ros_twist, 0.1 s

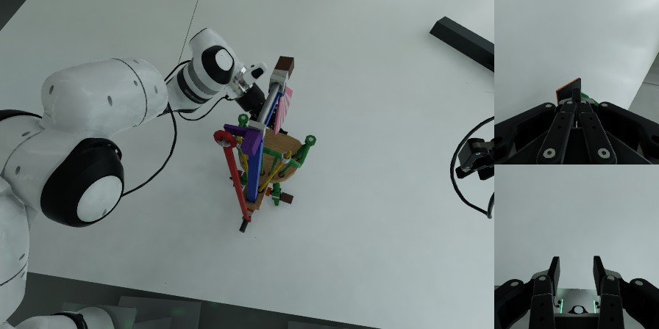R 407 -383 310, 0 0 -100, 5 -100 0, 39. L 609 -31 73, -30 -70 -65, -23 -61 76, 0. Camera 140 8 756, 45 5 -89, 14 -99 1

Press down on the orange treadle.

right_twist: {linear: {x: 0.000, y: 0.000, z: 0.000}, angular: {x: 0.00, y: 0.00, z: 0.00}}
right_gripper: {position: 0.039}
left_twist: {linear: {x: 0.001, y: -0.002, z: -0.063}, angular: {x: -0.02, y: 0.03, z: 0.01}}
left_gripper: {position: 0.000}
